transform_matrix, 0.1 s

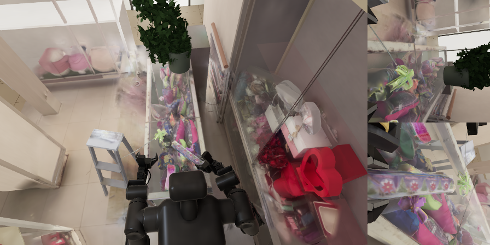R 365 -105 61, 54 55 -64, 71 -70 0, 49. L 458 236 105, 95 -13 -27, -14 -99 -2, 107. Camera -114 11 1312, 54 -3 -84, -9 -100 -3
right matrix: 0.447 0.710 0.544 0.365 0.453 -0.704 0.547 -0.105 0.771 0.002 -0.637 0.061; gripper: 0.049
left matrix: 0.270 -0.143 0.952 0.458 -0.055 -0.990 -0.133 0.236 0.961 -0.016 -0.275 0.105; gripper: 0.107

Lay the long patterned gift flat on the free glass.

right matrix: 0.390 0.697 0.602 0.372 0.389 -0.717 0.579 -0.101 0.835 0.008 -0.550 0.074; gripper: 0.006
